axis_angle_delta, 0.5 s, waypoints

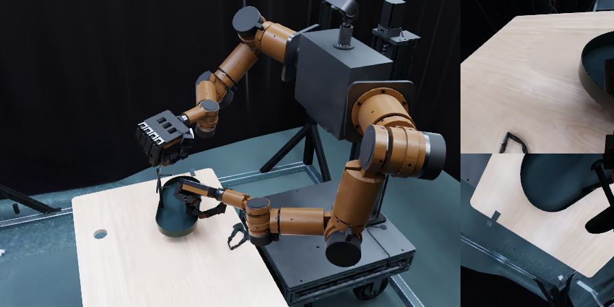R 579 -98 207, 17 -1 -99, -98 12 -17, 0, tips -102 -86 135, -82 -91 132, -54 -92 107, -37 -90 43, -19 -109 35. L 495 69 58, 33 27 -90, 85 -50 16, 0, tips -101 88 133, -86 96 129, -43 76 98, -37 91 43, -19 109 35. Camera 787 1239 1165, -28 -77 -56, -94 34 0

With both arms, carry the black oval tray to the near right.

right position: -1.3 -2.7 -0.8; rotation: 0.31 -0.02 -0.95 1.5; thumb: 0.1 0.0 0.0; index: 0.0 -0.1 0.0; middle: 0.0 0.0 -0.1; ring: 0.0 0.0 0.0; little: 0.0 0.0 0.0
left position: -0.9 -2.3 -0.6; rotation: 0.16 0.16 -0.97 1.5; thumb: 0.0 0.0 0.0; index: 0.0 0.0 0.0; ring: 0.0 0.0 0.0; little: 0.0 0.0 -0.1
